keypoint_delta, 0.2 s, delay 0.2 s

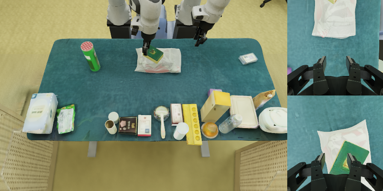R 15 808 700, -6 100 -1, 25 2 97, 46. L 289 761 724, -13 99 0, 2 0 100, 42. Camera 957, 0 89 45, 100 0 0

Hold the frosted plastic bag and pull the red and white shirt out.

R479511484511499487472500500 L494546479489499498487499507
